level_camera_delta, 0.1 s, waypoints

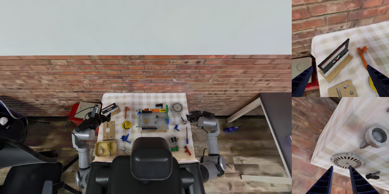R 373 1221 444, -16 86 48, -81 16 -57, 33. L -325 1081 412, 22 58 79, 97 -2 -25, 103. Camera 1296, 0 89 45, 100 0 0

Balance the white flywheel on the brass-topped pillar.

R475489512494505513499
